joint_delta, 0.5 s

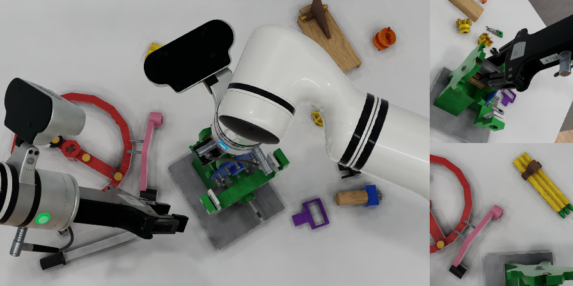R joints 85 113 -120 -51 56 83 36, 383 28 138, 16 7 -99, 43 -90 0, 29. L joints -62 -53 177 85 5 44 -122, 287 106 206, -7 -70 -71, -56 -56 61, 28. Camera 165 64 935, 27 -3 -96, -11 -99 0

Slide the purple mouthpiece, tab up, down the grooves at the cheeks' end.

R505480509463509533516498 L500500500500500500500499
